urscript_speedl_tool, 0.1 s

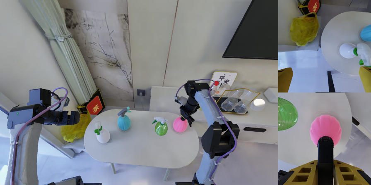R 283 687 431, -1 100 0, 85 1 53, 16. L -371 556 335, -2 88 47, 100 1 3, 93. Camera 867, -1 74 67, 100 1 0

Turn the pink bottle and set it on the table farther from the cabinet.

speedl(in_tool([-0.076, -0.017, -0.034, 0.06, -0.09, -0.53]), a=5) # right
rq_move(255) # right
speedl(in_tool([0.000, 0.000, 0.000, 0.00, 0.00, 0.00]), a=5) # left
rq_move(0) # left
